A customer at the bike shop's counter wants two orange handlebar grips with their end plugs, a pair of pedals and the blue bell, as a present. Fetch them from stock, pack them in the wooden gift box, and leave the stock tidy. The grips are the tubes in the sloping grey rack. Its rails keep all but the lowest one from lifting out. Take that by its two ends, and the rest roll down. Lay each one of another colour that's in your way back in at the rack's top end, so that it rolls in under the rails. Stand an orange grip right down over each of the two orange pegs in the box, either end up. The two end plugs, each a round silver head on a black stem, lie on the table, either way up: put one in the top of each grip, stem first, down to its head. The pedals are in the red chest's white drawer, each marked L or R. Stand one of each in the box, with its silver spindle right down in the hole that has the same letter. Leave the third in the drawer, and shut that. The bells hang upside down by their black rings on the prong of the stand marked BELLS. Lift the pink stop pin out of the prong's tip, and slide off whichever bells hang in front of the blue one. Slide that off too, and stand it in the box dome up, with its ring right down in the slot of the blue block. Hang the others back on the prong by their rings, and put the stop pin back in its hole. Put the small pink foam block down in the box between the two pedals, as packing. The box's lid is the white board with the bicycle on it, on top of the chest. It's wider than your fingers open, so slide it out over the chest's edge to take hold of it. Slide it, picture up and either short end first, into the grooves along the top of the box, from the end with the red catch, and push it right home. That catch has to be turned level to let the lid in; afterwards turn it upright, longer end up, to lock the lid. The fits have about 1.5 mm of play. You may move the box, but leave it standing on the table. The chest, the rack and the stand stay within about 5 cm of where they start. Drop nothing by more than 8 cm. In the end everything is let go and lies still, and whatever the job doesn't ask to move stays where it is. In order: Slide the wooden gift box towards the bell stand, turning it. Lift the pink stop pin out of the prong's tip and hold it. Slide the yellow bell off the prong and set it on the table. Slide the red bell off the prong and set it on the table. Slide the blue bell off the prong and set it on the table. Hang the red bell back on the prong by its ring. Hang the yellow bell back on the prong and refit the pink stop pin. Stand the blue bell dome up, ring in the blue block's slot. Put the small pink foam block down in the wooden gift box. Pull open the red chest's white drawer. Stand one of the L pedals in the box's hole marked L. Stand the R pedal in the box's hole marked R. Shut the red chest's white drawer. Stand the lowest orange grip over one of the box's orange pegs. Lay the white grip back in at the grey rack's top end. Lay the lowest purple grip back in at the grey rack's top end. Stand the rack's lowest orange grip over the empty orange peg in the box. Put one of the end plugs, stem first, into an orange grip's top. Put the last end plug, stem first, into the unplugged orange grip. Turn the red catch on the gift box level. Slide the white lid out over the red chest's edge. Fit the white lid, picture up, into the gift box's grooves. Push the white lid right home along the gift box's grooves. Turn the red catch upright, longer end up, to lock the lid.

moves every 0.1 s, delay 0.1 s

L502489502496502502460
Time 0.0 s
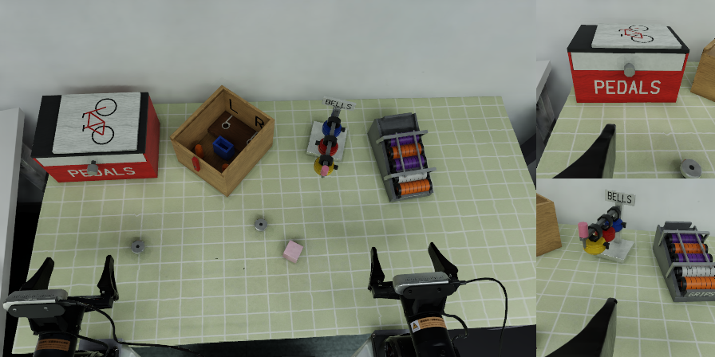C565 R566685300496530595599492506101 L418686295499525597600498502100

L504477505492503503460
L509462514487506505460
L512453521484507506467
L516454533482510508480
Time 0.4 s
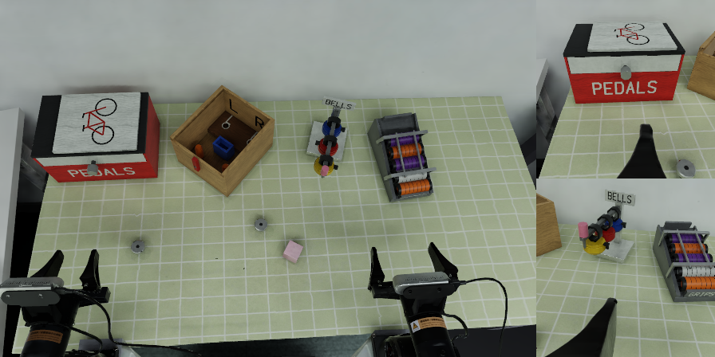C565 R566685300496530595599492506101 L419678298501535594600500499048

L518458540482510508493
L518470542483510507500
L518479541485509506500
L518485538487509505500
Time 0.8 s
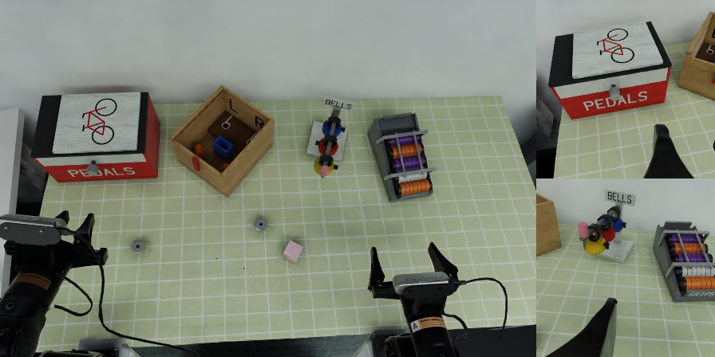C565 R566685300496530595599492506101 L423665308506551586599507489035

L518490539488509503500
L519494539489509503500
L520496539489509503500
L520500540489508503500
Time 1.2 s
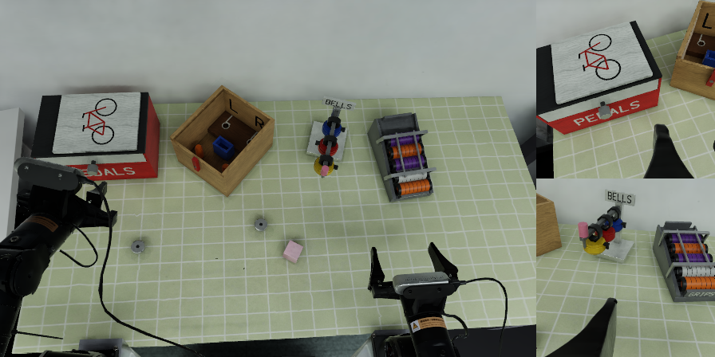C565 R566685300496530595599492506101 L429661323511564576597511477035

L521504540490508502500
L521507539490509502500
L522509537491509502500
L522512537491509502500
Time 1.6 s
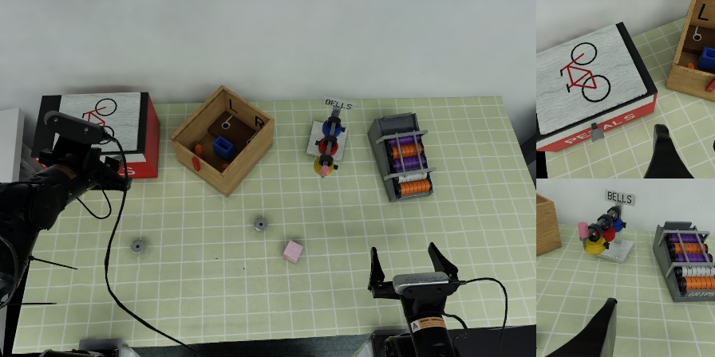C565 R566685300496530595599492506101 L433663336514573567594511469035

L522514535491509502500
L522518534491509501500
L523520533491509501500
L523521531491508501500
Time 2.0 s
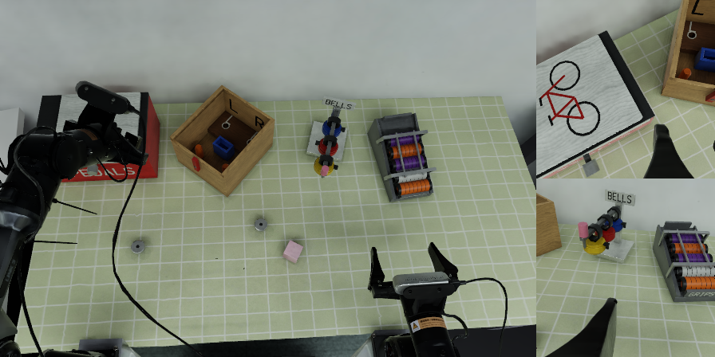C565 R566685300496530595599492506101 L438667348517580558591510459035

L523523530491508501500
L523526528492508501500
L523526526492509501500
L522527523493508500500
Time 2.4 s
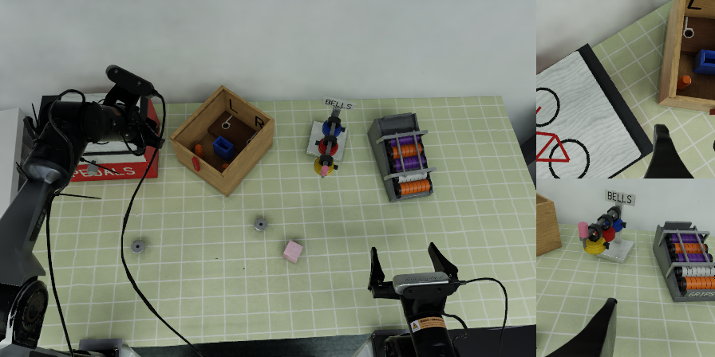C565 R566685300496530595599492506101 L444675359520585548587507451035

L520524519493507500500
L517521515494506499500
L514515510496505499500
L512512507497504499500
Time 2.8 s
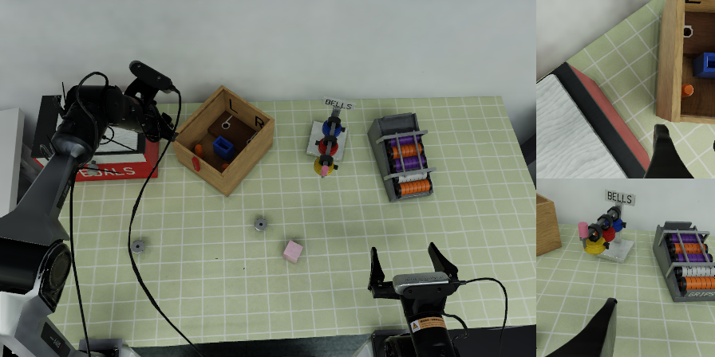C565 R566685300496530595599492506101 L449685367522589539583504444035

L511510506497504499500
L510509505497504499500
L510508504498503499500
L509507503498503499500
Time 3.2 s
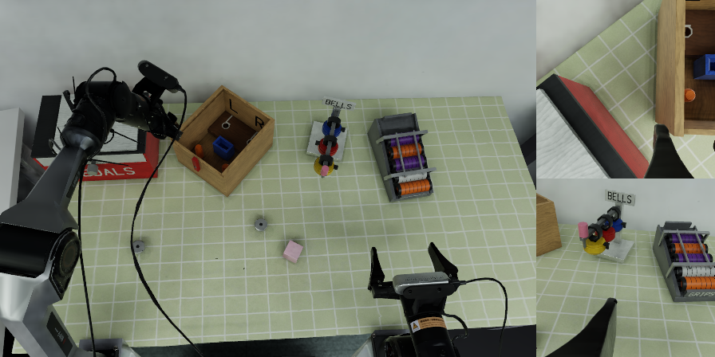C565 R566685300496530595599492506101 L451688369523590536581503441035

L508505502
L508505503
L508505503498502499500
L509506503498502499500
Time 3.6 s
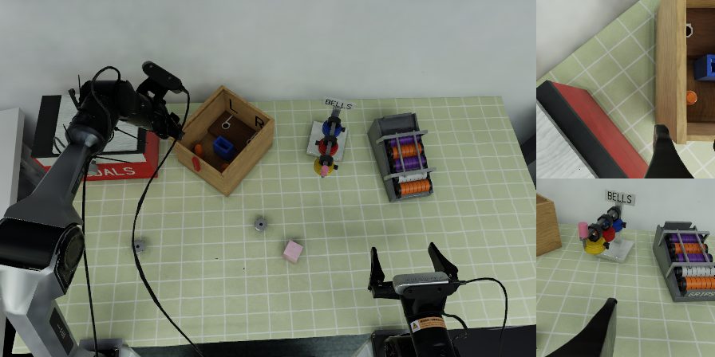C565 R566685300496530595599492506101 L452691370524591535580502440035

L508503501
L506502499
L505500499
L505500499
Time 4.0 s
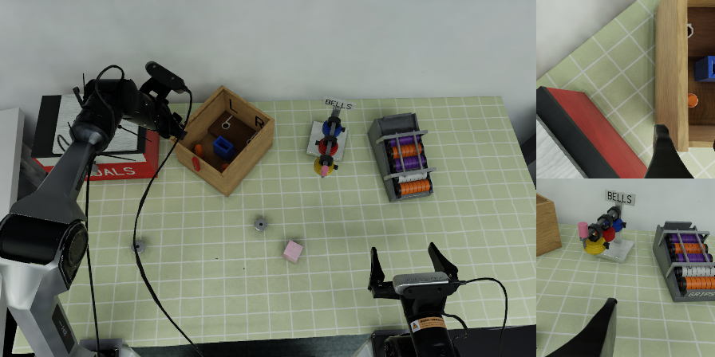C565 R566685300496530595599492506101 L453692371524591534580502440035

L505500499
L505500499
L505500499
L505499499
L505499499
L503500499
L502500500
hold
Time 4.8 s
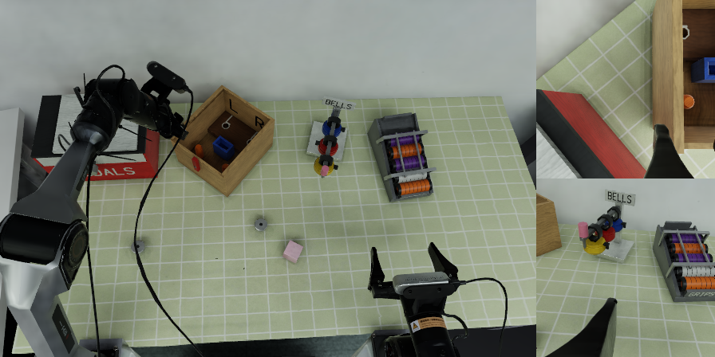C565 R566685300496530595599492506101 L453692371525591533579501439035

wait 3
L503507502499500500493
L505513504499500500493
L506519505
L506520507
L506519509
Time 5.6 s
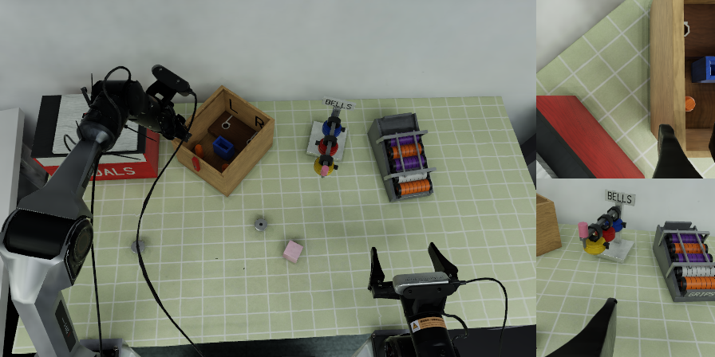C565 R566685300496530595599492506101 L455695371525592531579500438029

L505519509
L504517507
L503513506
L502508504
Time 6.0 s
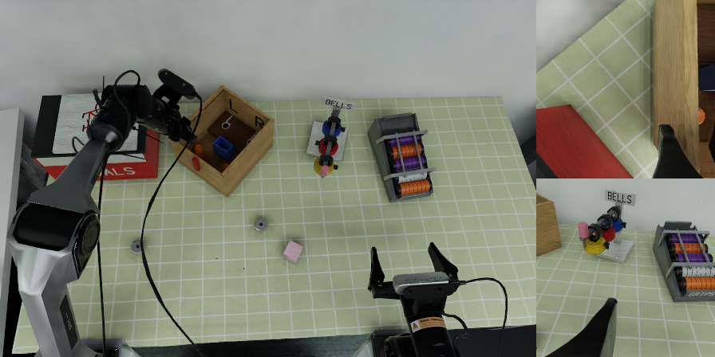C565 R566685300496530595599492506101 L456701374525592531579500439029

L501504502
L500501502501500499472
L500501501501500499472
L499501501501500500486
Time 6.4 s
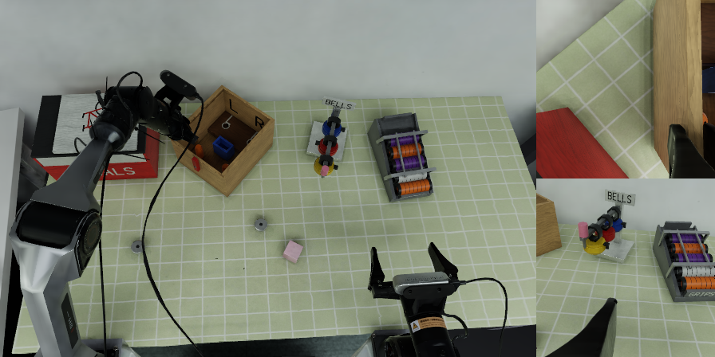C565 R566685300496530595599492506101 L457703374525592531579500439012

L500501501501500500492
L500501501501500500492
L500501501501500500492
L503501495501495500492
L506500490500490499492
L512501481500482499492
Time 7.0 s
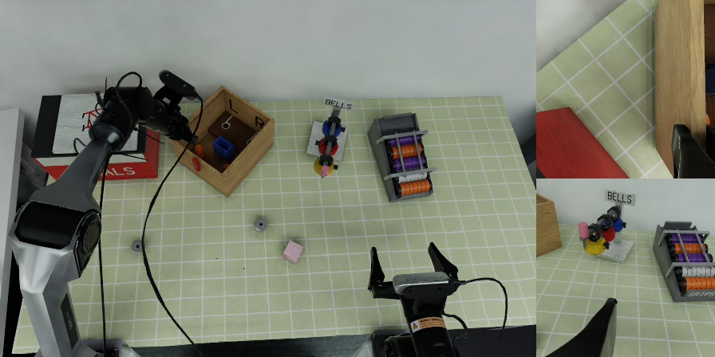C565 R566685300496530595599492506101 L457703374525591532579500439009

L517500476500477499492
L521501473500474498492
L523501473500473498492
L523501474501473498492
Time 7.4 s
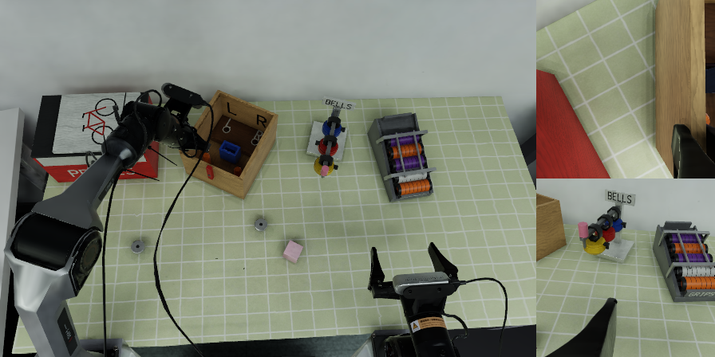C565 R566685300496530595599492506101 L460703367517592536590500456009

L524501473501473498492
L523501476501475498492
L523501478501477498492
L519501481500480498492
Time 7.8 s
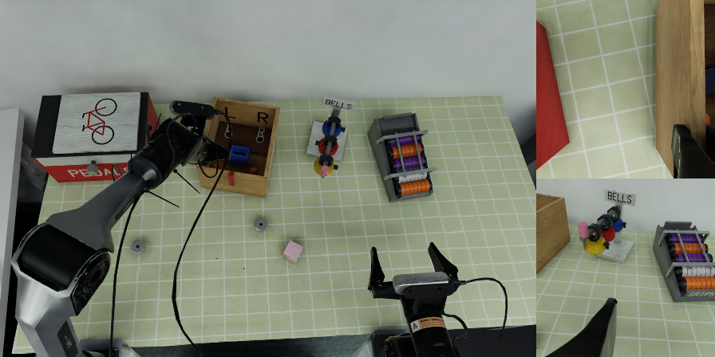C565 R566685300496530595599492506101 L469702358505592540599500486009

L517501483500483499492
L512501489500488499492
L509500492501491499492
L505500497501494499492
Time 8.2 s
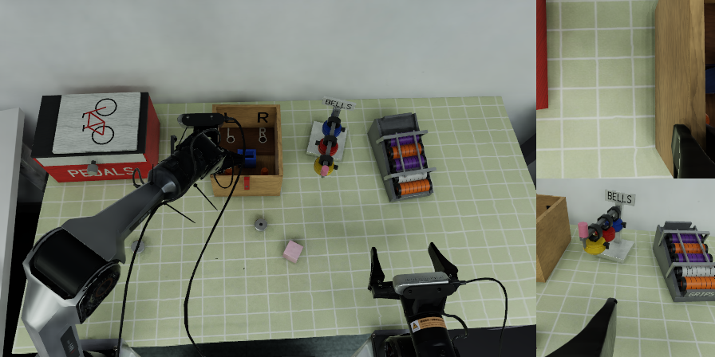C565 R566685300496530595599492506101 L474703353499592540600500502009

L503500499501496499492
hold
hold
L501500501501498499518
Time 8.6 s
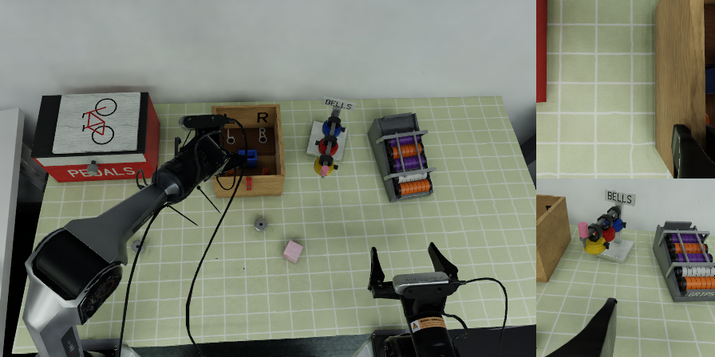C565 R566685300496530595599492506101 L475703352498592540600500504009

L501500501501498499518
L501500501501498500514
hold
hold
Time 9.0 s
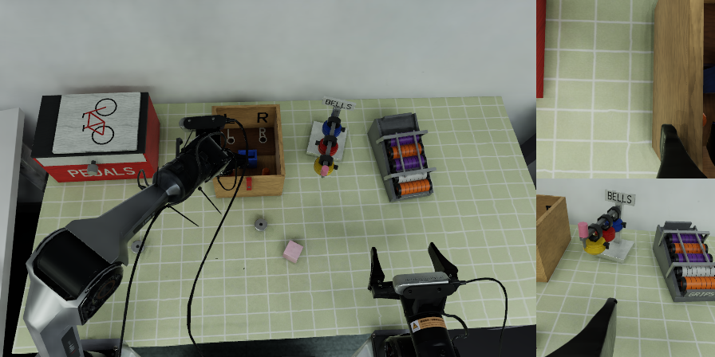C565 R566685300496530595599492506101 L475703352499592540600498507025

L498499502
L498499502
L498491498
L498484493
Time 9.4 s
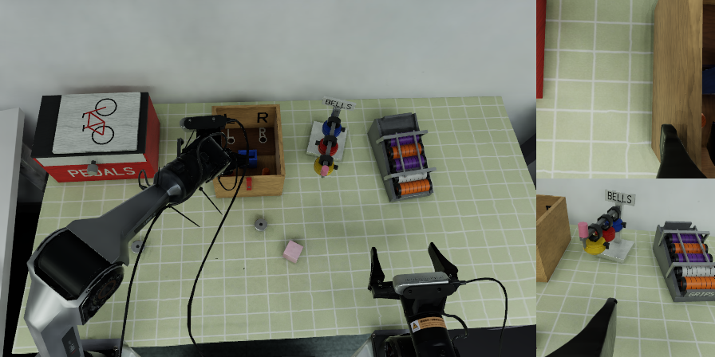C565 R566685300496530595599492506101 L475703352498591540600499507026

L499479490
L499475490
L499478492
L499483494
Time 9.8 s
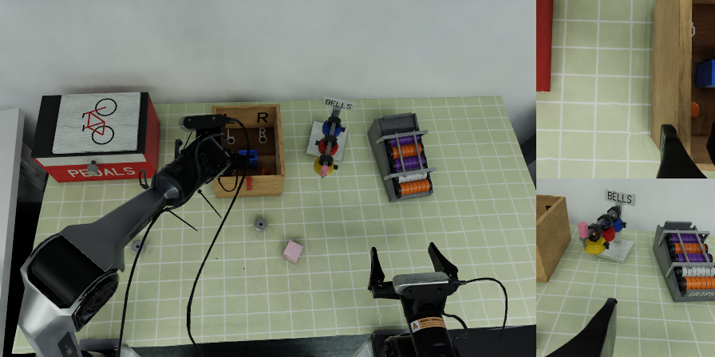C565 R566685300496530595599492506101 L476699350497591540600500507026

L499489496
L499493498
L499495499
L499495499
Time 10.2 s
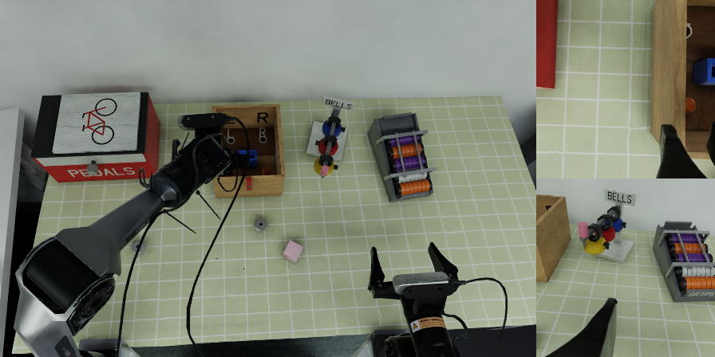C565 R566685300496530595599492506101 L475695349497591541600500507026

L499495499
L499495499
L499495499
L499496499
L500497499
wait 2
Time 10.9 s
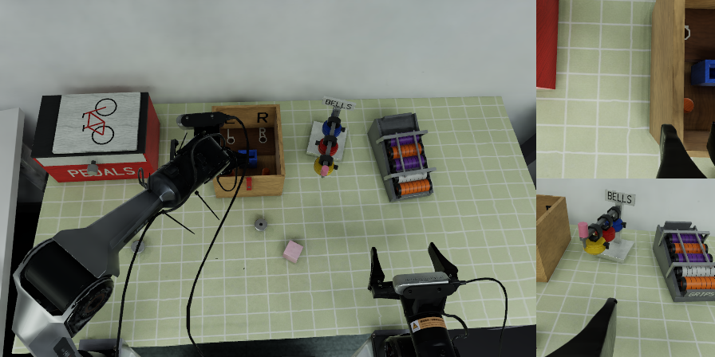C565 R566685300496530595599492506101 L475694349497591541600500507026

hold
L509492501502503499514
L519484502506506498514
L531478502509509497507
L537477502511510497500
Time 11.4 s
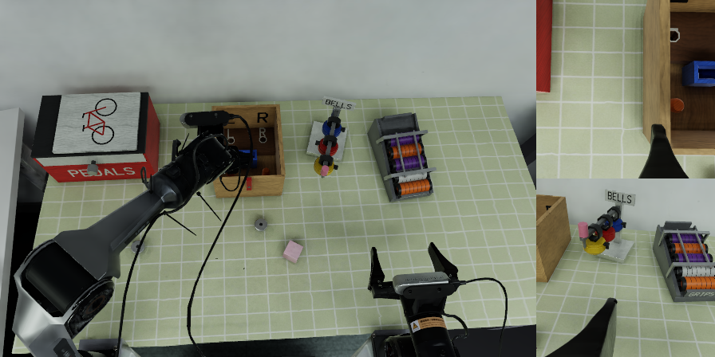C565 R566685300496530595599492506101 L479692348500590543600498504039

L538477503511510497500
L540481503511511498500
L543486502511511498500
L542492501510510499500
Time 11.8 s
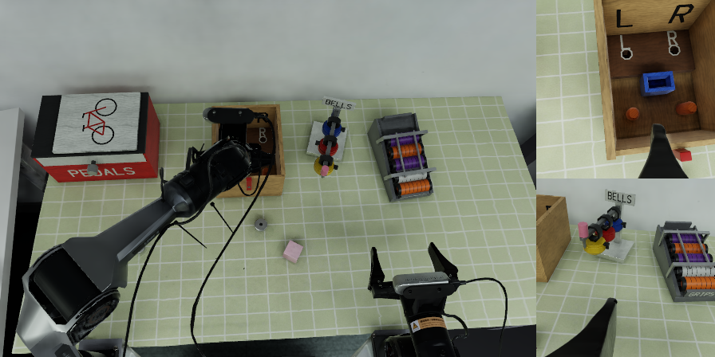C565 R566685300496530595599492506101 L491684348508585552600496492039

L544496498509510499500
L545498497509510499500
L543499496508510499500
L544502494508511498500
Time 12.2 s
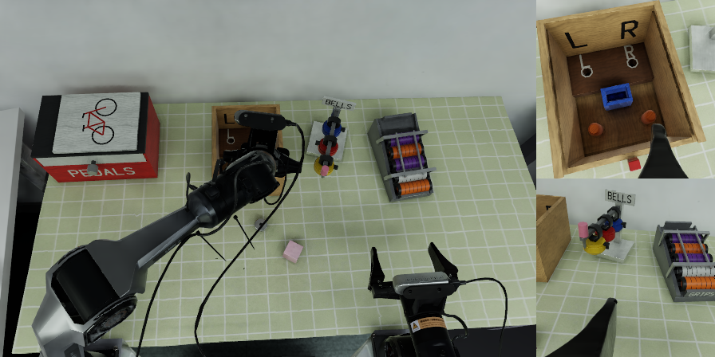C565 R566685300496530595599492506101 L505683347514580558598497480039

L544505493508511498500
L541506493507510498500
L538508493506509499500
L533509493505508499500
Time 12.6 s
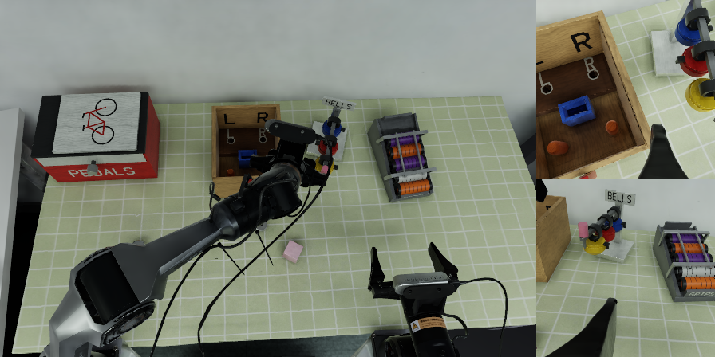C565 R566685300496530595599492506101 L517684345521576561595498470039

L528509494504507499500
L521507496503505499500
L517506497503504499500
L515505498503504499500
